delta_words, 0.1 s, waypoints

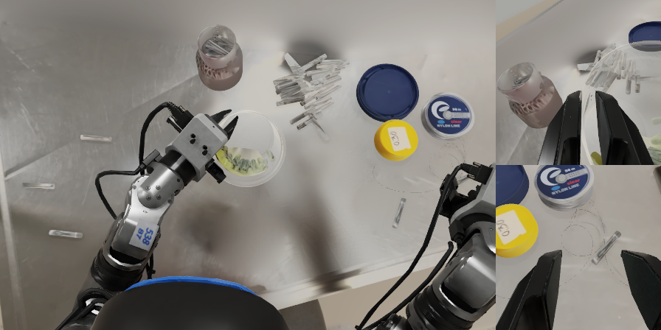R 334 621 138, 26 65 71, 92 4 -38, 45. L -27 565 226, 59 29 75, 71 25 -65, 10. Camera 700, 0 96 26, 100 0 0

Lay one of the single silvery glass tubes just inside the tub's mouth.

R right 19 down 34 away 11 tipnear 8 cw 11 tipleft 2 close 5 L right 6 up 14 away 7 tipaway 16 ccw 12 tipleft 2 close 10
